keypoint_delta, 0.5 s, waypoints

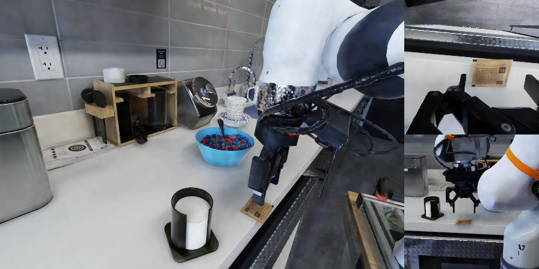R 144 260 339, 2 100 -2, -59 0 -81, 80. Camera 311, 2 39 92, 100 -6 0

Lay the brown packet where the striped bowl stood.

R496541500501499506492500502
